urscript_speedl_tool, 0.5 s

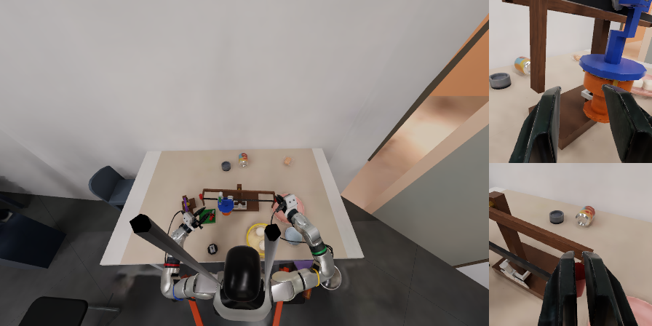R 159 806 435, -47 23 85, 88 0 48, 7. L -197 887 399, 69 -8 72, 72 -6 -69, 32. Camera 1077, 0 78 63, 100 0 0

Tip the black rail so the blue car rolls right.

speedl(in_tool([0.000, 0.000, 0.000, 0.00, 0.00, 0.00]), a=5) # right
rq_move(236) # right
speedl(in_tool([0.000, 0.000, 0.000, 0.00, 0.00, 0.00]), a=5) # left
rq_move(153) # left
